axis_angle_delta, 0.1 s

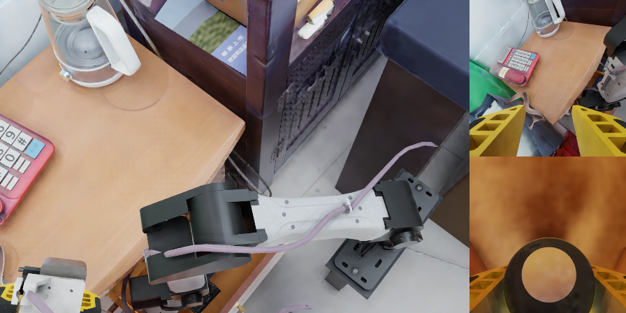R 233 92 -267, 20 -9 -98, 98 -3 21, 63. L 250 239 227, 62 -50 -60, -76 -57 -31, 49. Camera 39 172 833, 25 -29 -92, -76 -65 0

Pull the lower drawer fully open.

right position: -2.3 -0.8 -3.4; rotation: 0.68 0.68 0.26 11.5; gripper: 2.2
left position: 0.0 0.0 0.0; rotation: -0.76 0.65 0.00 0.1; gripper: 5.0
